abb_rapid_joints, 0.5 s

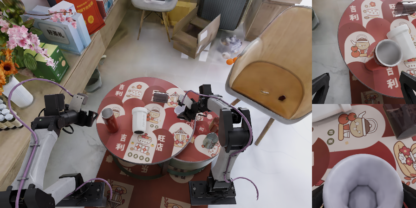R joints 2 110 69 -31 -40 -59, 389 -186 84, 20 65 -73, 93 -36 -7, 63. L joints 5 64 56 -44 22 15, 302 272 232, 61 -32 -72, -36 -93 11, 89. Camera -129 -27 975, 54 -2 -84, -1 -100 2
T_ROB_R: MoveAbsJ [2.0,110.4,68.6,-31.5,-40.3,-58.8], vmax, fine, tool0;
T_ROB_R: g_MoveTo 62.5;
T_ROB_L: MoveAbsJ [4.8,63.7,55.9,-43.6,21.6,15.5], vmax, fine, tool0;
T_ROB_L: g_MoveTo 88.8;

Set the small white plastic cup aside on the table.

T_ROB_R: MoveAbsJ [-8.0,126.9,70.5,-14.9,-67.5,-70.0], vmax, fine, tool0;
T_ROB_R: g_MoveTo 21.6;
T_ROB_L: g_MoveTo 88.9;
